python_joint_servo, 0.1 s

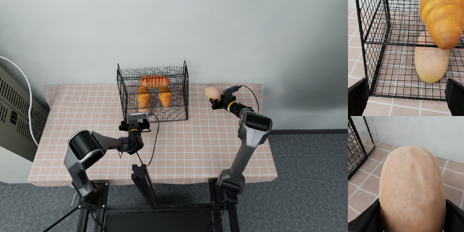R joints -20 115 -56 -74 -42 43, 469 -310 79, 76 41 -51, 46 -89 -4, 55. L joints -51 104 -39 -77 -49 33, 344 122 85, 86 10 -50, 11 -99 -2, 80. Camera -172 -42 1003, 50 -3 -87, -3 -100 2
right.servo_j([-0.350, 2.006, -0.980, -1.287, -0.737, 0.747])
right.gripper.move(0.055)
left.servo_j([-0.891, 1.814, -0.677, -1.340, -0.861, 0.572])
left.gripper.move(0.080)

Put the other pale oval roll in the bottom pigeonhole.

right.servo_j([-0.329, 1.904, -0.824, -1.202, -0.743, 0.679])
right.gripper.move(0.014)
left.servo_j([-0.863, 1.696, -0.561, -1.292, -0.881, 0.548])
